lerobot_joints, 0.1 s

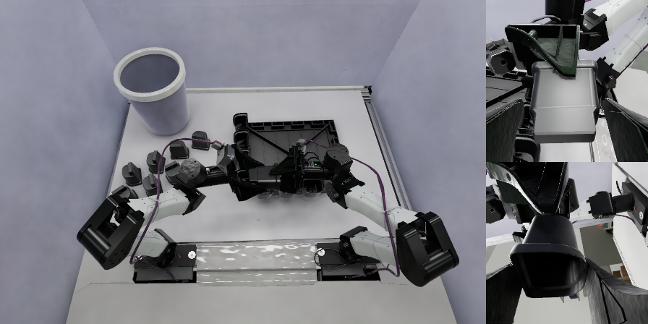R joints 24 64 26 33 -60 98, 175 -45 253, 9 99 -6, -23 -4 -97, 60. L joints -40 75 26 65 46 -24, 177 -12 262, 5 -98 19, -98 -1 21, 85. Camera -169 45 960, 49 0 -87, -2 -100 -1
{"right_j1.pos": 24.1, "right_j2.pos": 64.5, "right_j3.pos": 26.3, "right_j4.pos": 33.3, "right_j5.pos": -60.4, "right_j6.pos": 98.4, "right_grip.pos": 70, "left_j1.pos": -40.3, "left_j2.pos": 75.0, "left_j3.pos": 25.7, "left_j4.pos": 65.3, "left_j5.pos": 46.3, "left_j6.pos": -23.8, "left_grip.pos": 99}

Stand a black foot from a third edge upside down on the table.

{"right_j1.pos": 24.1, "right_j2.pos": 64.5, "right_j3.pos": 26.3, "right_j4.pos": 33.3, "right_j5.pos": -60.4, "right_j6.pos": 98.4, "right_grip.pos": 22, "left_j1.pos": -40.3, "left_j2.pos": 74.5, "left_j3.pos": 25.7, "left_j4.pos": 65.6, "left_j5.pos": 46.0, "left_j6.pos": -23.9, "left_grip.pos": 100}
